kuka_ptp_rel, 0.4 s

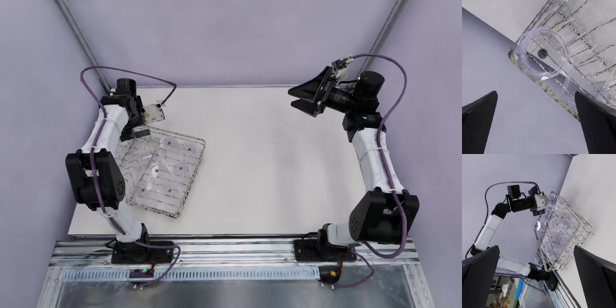R joints -7 81 72 -2 -63 56, 363 -181 370, 55 83 -7, 31 -29 -91, 90. L joints 3 101 88 -50 -14 77, 418 399 176, 43 27 -86, -83 -26 -49, 89. Camera -177 5 960, 51 0 -86, -1 -100 -1

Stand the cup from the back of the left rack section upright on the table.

L: PTP_REL {A1 0.18, A2 3.94, A3 1.57, A4 0.21, A5 -0.14, A6 0.32}
L: GRIP(89.7)
